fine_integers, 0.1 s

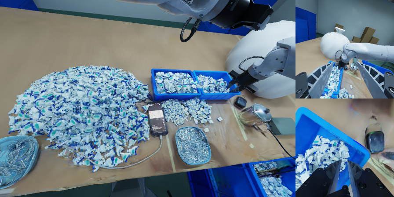R 399 -594 60, 5 -9 -99, -87 -50 0, 14. L 415 -365 363, 3 -96 -27, -94 -12 31, 59. Camera 152 -21 470, 47 -20 -86, -15 -98 15
39855,-59449,6018,26723,-15413,1303,1417,41452,-36518,36277,15908,-11050,8808,5913

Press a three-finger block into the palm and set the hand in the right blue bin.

39918,-59397,7599,26753,-15520,1379,1332,41452,-36519,36265,15910,-11053,8805,5958
